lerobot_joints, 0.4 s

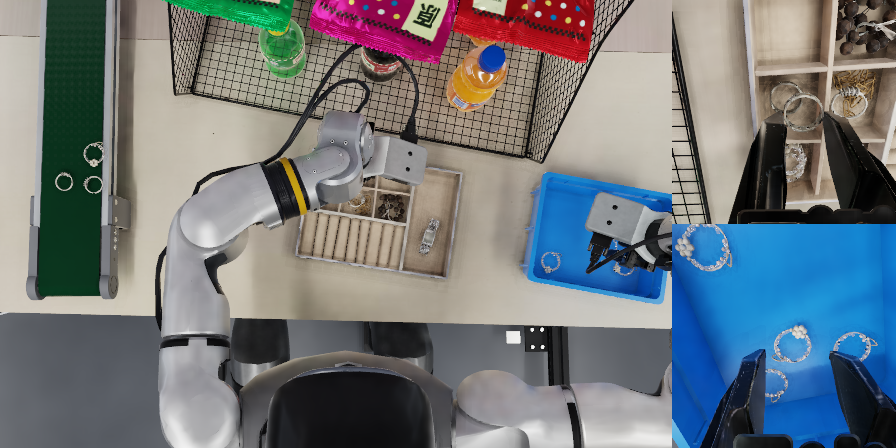R joints -41 -100 69 18 30 -3 61, 193 -372 42, 3 8 -100, 91 -41 0, 37. L joints -83 17 -75 20 -13 56 -69, 288 -23 37, -6 -14 -99, -99 17 4, 20. Camera 142 14 866, 9 -1 -100, 0 -100 0
{"right_j1.pos": -40.7, "right_j2.pos": -99.7, "right_j3.pos": 68.9, "right_j4.pos": 17.6, "right_j5.pos": 29.9, "right_j6.pos": -2.9, "right_j7.pos": 61.1, "right_grip.pos": 45, "left_j1.pos": -83.4, "left_j2.pos": 16.8, "left_j3.pos": -75.5, "left_j4.pos": 19.9, "left_j5.pos": -13.5, "left_j6.pos": 56.2, "left_j7.pos": -68.8, "left_grip.pos": 25}

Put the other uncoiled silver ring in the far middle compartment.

{"right_j1.pos": -39.9, "right_j2.pos": -100.2, "right_j3.pos": 69.1, "right_j4.pos": 18.3, "right_j5.pos": 30.2, "right_j6.pos": -3.2, "right_j7.pos": 60.9, "right_grip.pos": 45, "left_j1.pos": -84.0, "left_j2.pos": 16.8, "left_j3.pos": -75.3, "left_j4.pos": 19.8, "left_j5.pos": -12.8, "left_j6.pos": 56.5, "left_j7.pos": -68.4, "left_grip.pos": 11}
